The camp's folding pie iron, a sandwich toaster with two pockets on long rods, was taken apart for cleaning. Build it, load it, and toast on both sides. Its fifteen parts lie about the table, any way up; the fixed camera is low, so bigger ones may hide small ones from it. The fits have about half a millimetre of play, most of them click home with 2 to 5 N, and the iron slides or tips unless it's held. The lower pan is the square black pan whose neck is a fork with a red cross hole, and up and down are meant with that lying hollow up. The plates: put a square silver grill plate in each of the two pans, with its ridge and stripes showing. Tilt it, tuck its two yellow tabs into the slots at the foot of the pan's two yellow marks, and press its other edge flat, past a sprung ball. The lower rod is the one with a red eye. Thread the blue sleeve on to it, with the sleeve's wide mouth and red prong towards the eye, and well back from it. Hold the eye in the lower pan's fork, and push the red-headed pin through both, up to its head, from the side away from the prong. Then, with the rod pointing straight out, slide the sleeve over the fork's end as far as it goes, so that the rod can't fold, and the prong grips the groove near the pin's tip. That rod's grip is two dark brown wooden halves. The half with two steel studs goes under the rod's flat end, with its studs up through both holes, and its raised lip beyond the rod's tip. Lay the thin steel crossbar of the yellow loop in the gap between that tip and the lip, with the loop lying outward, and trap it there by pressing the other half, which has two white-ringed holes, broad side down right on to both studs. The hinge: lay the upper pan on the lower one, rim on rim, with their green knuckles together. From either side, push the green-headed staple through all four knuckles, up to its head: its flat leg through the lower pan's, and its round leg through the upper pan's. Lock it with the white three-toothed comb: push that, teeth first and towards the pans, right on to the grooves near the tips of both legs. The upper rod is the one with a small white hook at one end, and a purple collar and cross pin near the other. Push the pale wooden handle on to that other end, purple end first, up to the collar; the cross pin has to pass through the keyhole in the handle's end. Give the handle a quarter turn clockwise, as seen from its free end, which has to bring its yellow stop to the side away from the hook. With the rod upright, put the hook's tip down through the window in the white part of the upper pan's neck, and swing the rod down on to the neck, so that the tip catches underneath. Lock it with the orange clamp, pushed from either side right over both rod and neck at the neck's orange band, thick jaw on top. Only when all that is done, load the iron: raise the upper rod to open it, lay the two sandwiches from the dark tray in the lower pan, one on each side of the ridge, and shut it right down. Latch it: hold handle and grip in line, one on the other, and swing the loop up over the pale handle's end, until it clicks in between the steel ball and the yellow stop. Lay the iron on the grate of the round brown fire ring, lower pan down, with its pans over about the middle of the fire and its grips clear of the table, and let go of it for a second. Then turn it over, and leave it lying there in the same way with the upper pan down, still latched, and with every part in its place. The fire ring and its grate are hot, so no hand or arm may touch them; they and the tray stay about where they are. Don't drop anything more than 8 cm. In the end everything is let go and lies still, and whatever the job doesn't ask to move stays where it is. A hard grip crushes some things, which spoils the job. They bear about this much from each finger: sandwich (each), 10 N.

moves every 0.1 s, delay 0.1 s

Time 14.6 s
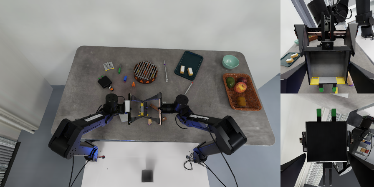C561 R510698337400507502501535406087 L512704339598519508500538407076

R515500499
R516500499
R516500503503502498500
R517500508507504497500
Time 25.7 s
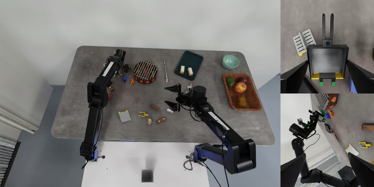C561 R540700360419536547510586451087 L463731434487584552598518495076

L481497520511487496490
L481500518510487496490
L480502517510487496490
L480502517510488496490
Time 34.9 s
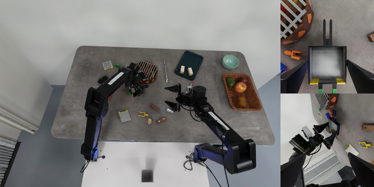C561 R540700360419536547510586451087 L500732386527595516537505407076

L511508482497510498490
L509507486497507498490
L506508487497506497490
L506510485497506498490
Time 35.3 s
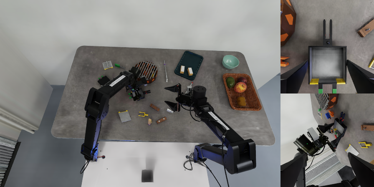C561 R540700360419536547510586451087 L502736381529595511527503404076

L506508486497506498490
L506506488497505498490
L505505489497504497490
L505505490497504498490
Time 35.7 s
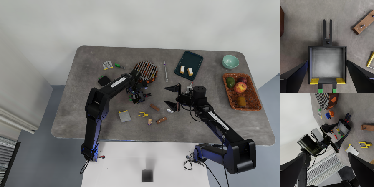C561 R540700360419536547510586451087 L503739377530595508521502402076

L506505489497504498490
L506505489497504498490
L504504490497503498490
L503502493497502498490
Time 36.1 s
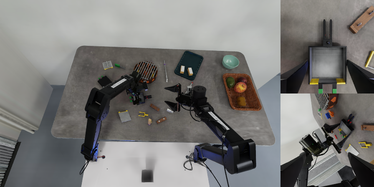C561 R540700360419536547510586451087 L504740376530595507518501402076

L503501495497501498490
L503500495498501498490
L503500495498501498490
L503500495497501498490
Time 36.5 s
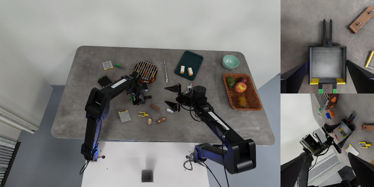C561 R540700360419536547510586451087 L504741375531595507517501402076

L502500495
L501500497
hold
hold
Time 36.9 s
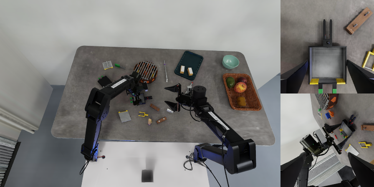C561 R540700360419536547510586451087 L505740374532595504517499401076

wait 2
L499504500
L499507499
L499509500
L500508500
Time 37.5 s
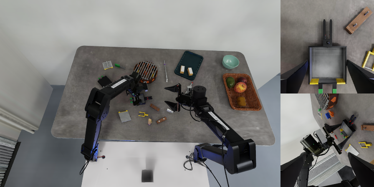C561 R540700360419536547510586451087 L505741374532594504516499401076

L500507501
L500505500
L500504500
L499503500
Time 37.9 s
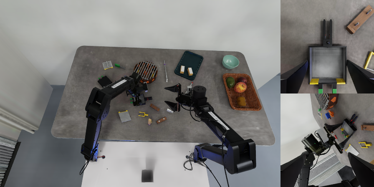C561 R540700360419536547510586451087 L505742374533594504516499401076

L499503499
L499503499
L499504499
L499503499
L499503500
L499503500
L499502499
L499502500
L499502500
L499502500
L499502500
L499502500
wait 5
L499501500500499501514
L499501500500499501512
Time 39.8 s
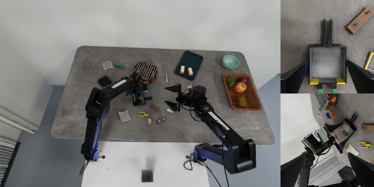C561 R540700360419536547510586451087 L505743374533594505516499401076

L499502500500500501511
L501496501
L502494501
L502495501
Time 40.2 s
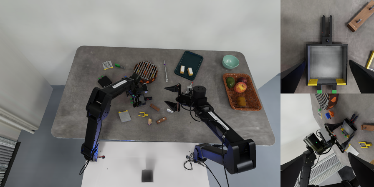C561 R540700360419536547510586451087 L504745374531595504516498401086

L501496500
L498489502501499500500
L494482503501497500500
L490482512501493500500
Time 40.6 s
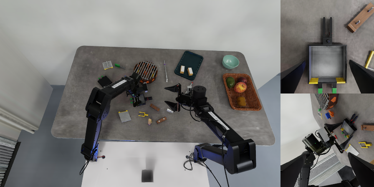C561 R540700360419536547510586451087 L504742374532595504517499401086

L487486519502489501500
L484493528503484502500
L483496533503481502500
L488500524502486501500
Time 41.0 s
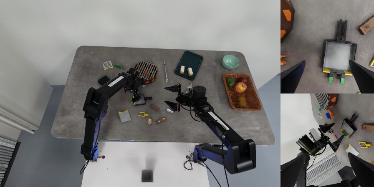C561 R540700360419536547510586451087 L499736384529595514534504406086

L488502524502486501500
L487501529503483501500
L488501525503486501500
L485501526503485501460
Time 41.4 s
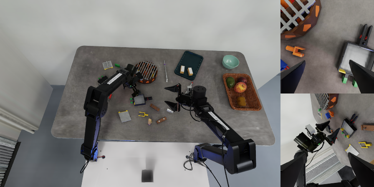C561 R540700360419536547510586451087 L495735392526594521548507412086

L484500530503482500460
L487501524503486500460
L485500524504485500476
L483499528504483499488
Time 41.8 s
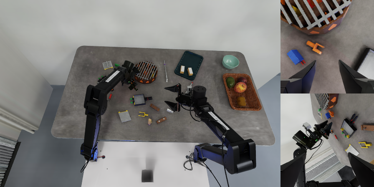C561 R540700360419536547510586451087 L490735401521593529562510423039

L485500524503486499500
L482501525504485500500
L480500528505482499500
L485501522504486499500
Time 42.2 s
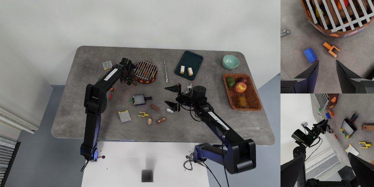C561 R540700360419536547510586451087 L485733409516592537575513435031

L482502523504485499500
L479502527505482499500
L473503532507478498500
L469504533507477498500
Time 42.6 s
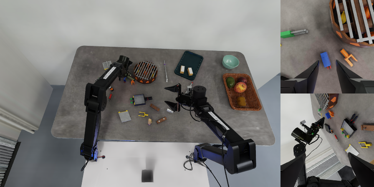C561 R540700360419536547510586451087 L478733418510589544587514452031

L468505532508477497500
L469506530508478497500
L469505529508478496500
L468504529509478496500
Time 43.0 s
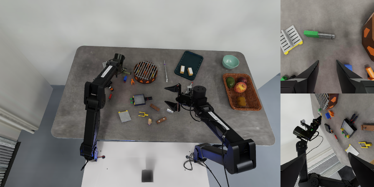C561 R540700360419536547510586451087 L467734429499585553597514479031

L467504527509478496500
L466504526509478496500
L467505524509479496500
L469505521509482497500
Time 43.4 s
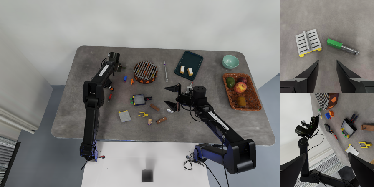C561 R540700360419536547510586451087 L455735438489579560599510505031

L476505517507486498500
L481505515506489498500
L484506512505491499500
L485507511504492499500
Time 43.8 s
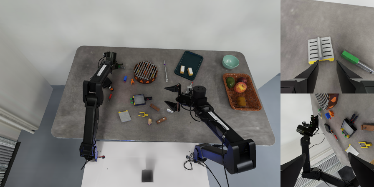C561 R540700360419536547510586451087 L448736443482575564598505521031

L487506509503493500500
L489505508502494500500
L490505507502495500500
L490506505502495500500
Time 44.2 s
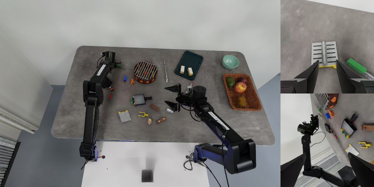C561 R540700360419536547510586451087 L445737446479573565596503528031

L489507505502495500500
L490506506502495500500
L492505505502497500500
L495504502
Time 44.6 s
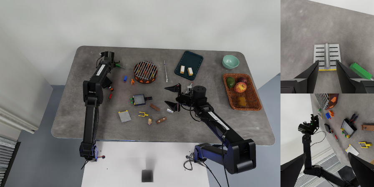C561 R540700360419536547510586451087 L442738448477572565595502531031

L496504502
L497503501
L497503501
L497503502
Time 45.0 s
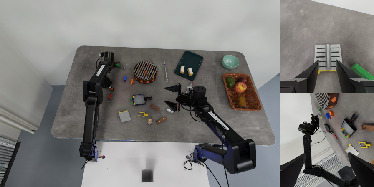C561 R540700360419536547510586451087 L442739448477572566595501532031

L497502501
L498502501
L499502500
hold
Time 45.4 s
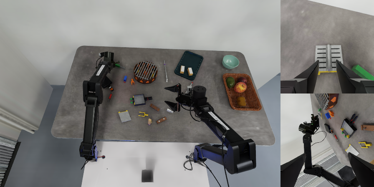C561 R540700360419536547510586451087 L441739448476571566595502532031

hold
hold
hold
L499505504
L499507508
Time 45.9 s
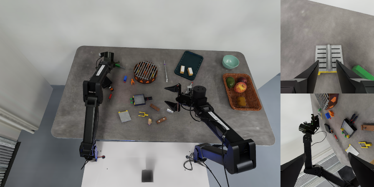C561 R540700360419536547510586451087 L441739449476571566594502533031

L499509509
L499507507
L500505506
L499505505499500500500
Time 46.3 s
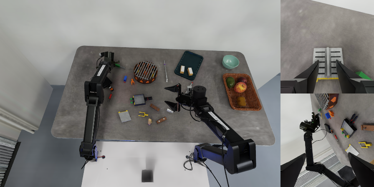C561 R540700360419536547510586451087 L441742452476571566594502533031

L499506504
L498506504
L499504503
L500502501500500500468
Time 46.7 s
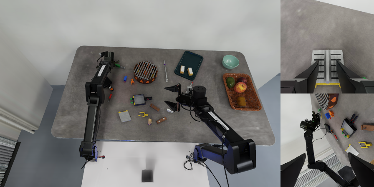C561 R540700360419536547510586451087 L440744454475571566594502534031

L501501500500500500468
L501500500500500500481
hold
hold
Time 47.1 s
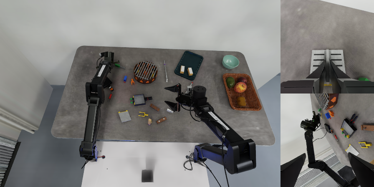C561 R540700360419536547510586451087 L440744454475571565594502534005

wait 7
L503484499499503500496
L506468497498505500496
L516467493497512500496
L524472488496518500496
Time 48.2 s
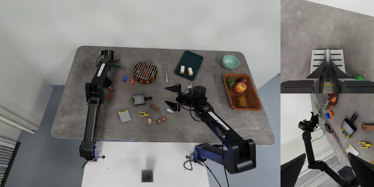C561 R540700360419536547510586451087 L442738453479573565596502529005

L530483485496522499496
L532491484496523499496
L531494483497523499496
L530492482498523499496
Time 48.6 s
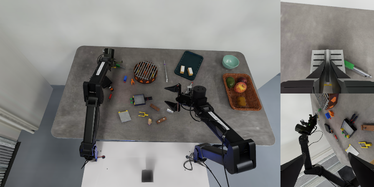C561 R540700360419536547510586451087 L451735447495577563600502506005

L530491480500524498496
L530490479501524498496
L530490477501524498496
L530489475502524498496
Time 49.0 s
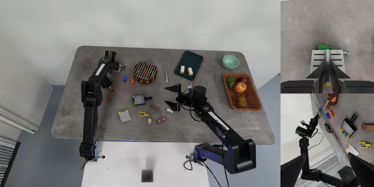C561 R540700360419536547510586451087 L461735439513580559598499479005

L530489473502524497496
L529489472503524496496
L519490482503516497496
L518490481504515497496
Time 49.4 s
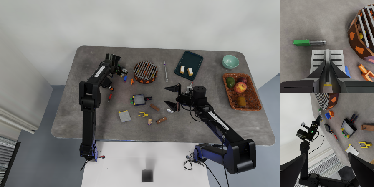C561 R540700360419536547510586451087 L471733429531579553589495454005

L520490475504518497496
L518490479503515497496
L519488478504516496496
L519489472505518495496
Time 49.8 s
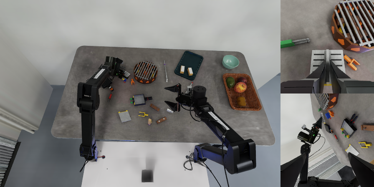C561 R540700360419536547510586451087 L477732421542577548580494440005

L517490476504515496496
L518488476505515495496
L518488470506517495496
L516489474505515495496
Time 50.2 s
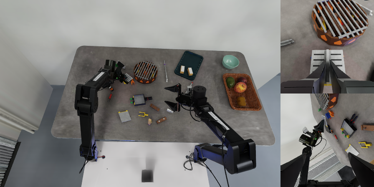C561 R540700360419536547510586451087 L482731411553574542568492427005

L516488473506516495496
L516489468506517494496
L515489471505515494496
L515488470506515493496
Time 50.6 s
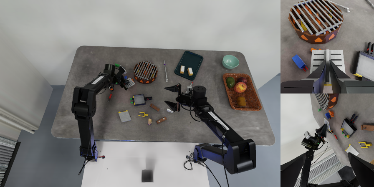C561 R540700360419536547510586451087 L487729400563569534554492416005

L514488466507517493496
L513488469506515493496
L513489469507515493496
L512491468507514493496
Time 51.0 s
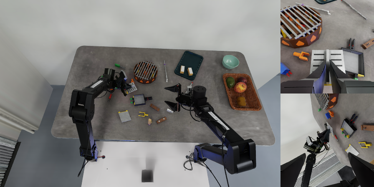C561 R540700360419536547510586451087 L491727389573564527539494408005

L511492469506514493496
L508491479505510494496
L506496484504508495496
L505499485504507495496
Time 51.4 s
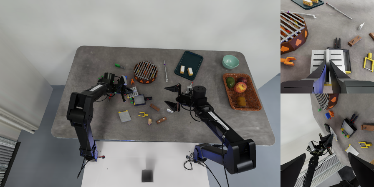C561 R540700360419536547510586451087 L493727380579558520527497404005

L505501485503506495496
L505499487503505496496
L505497490503505496496
L504496491503505496496
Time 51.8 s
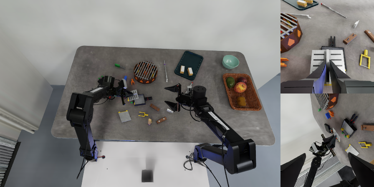C561 R540700360419536547510586451087 L494730376581556518522498403005

L504497490503505496496
L503499490502505496496
L503498491502504496496
L503496493502503497496
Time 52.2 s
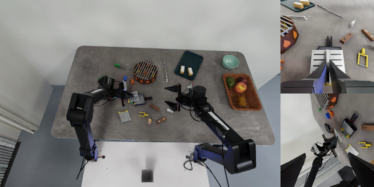C561 R540700360419536547510586451087 L495731374583554516519500402005

L502496495501502498496
L502495496501502498496
L502495496501502498496
L502495496501502498496
L502495496501502498496
L502495497
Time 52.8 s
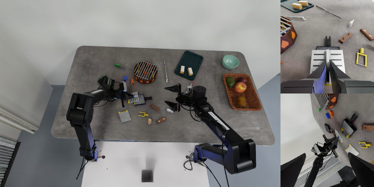C561 R540700360419536547510586451087 L495731373583553515518500402005

L501496498
L500498499
hold
hold
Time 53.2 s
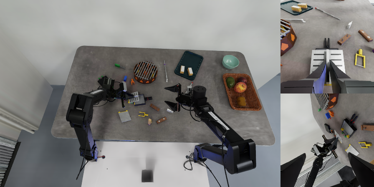C561 R540700360419536547510586451087 L495730373584552515517501401005

hold
L507504501498500499496
L514507503496500499496
L520509504495500498496
L520509506494500498496
